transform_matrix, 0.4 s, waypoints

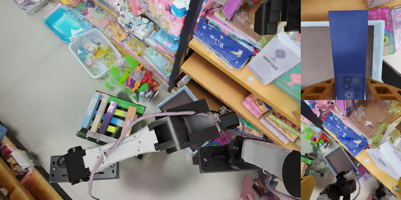R 273 -279 308, 45 -2 -89, -2 -100 1, 94. L 132 -225 -223, 14 -21 -97, -84 -54 0, 30. Camera -2 27 704, 28 -2 -96, -6 -100 0
right matrix: 0.891 -0.024 0.453 0.273 -0.017 -1.000 -0.019 -0.279 0.454 0.009 -0.891 0.308; gripper: 0.094
left matrix: 0.526 -0.839 0.139 0.132 -0.812 -0.544 -0.210 -0.225 0.252 -0.002 -0.968 -0.223; gripper: 0.030

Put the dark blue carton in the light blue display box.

right matrix: 0.891 -0.024 0.454 0.273 -0.017 -1.000 -0.019 -0.279 0.454 0.009 -0.891 0.308
left matrix: 0.536 -0.833 0.140 0.131 -0.806 -0.554 -0.211 -0.225 0.253 0.000 -0.967 -0.236; gripper: 0.025
